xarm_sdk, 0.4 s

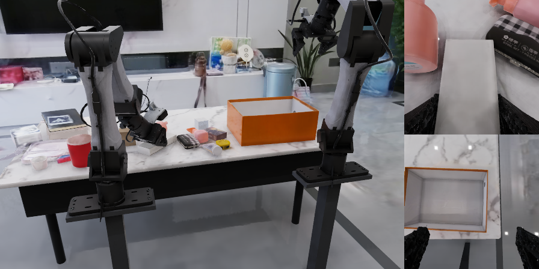R 277 -355 313, 51 1 -86, -1 -100 -1, 94. L 316 165 21, 48 -50 -72, -72 -70 0, 60. Camera -694 234 456, 90 -20 -38, -22 -97 -1
right.set_servo_cartesian([276.8, -355.4, 312.9, -179.2, -30.4, -1.0])
right.set_gripper_position(850)
left.set_servo_cartesian([316.3, 164.8, 21.4, 179.7, -43.8, -45.5])
left.set_gripper_position(542)

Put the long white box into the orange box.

right.set_servo_cartesian([276.8, -355.4, 313.0, -179.2, -30.4, -1.0])
left.set_servo_cartesian([316.1, 164.4, 24.5, 179.3, -44.0, -45.7])
left.set_gripper_position(36)
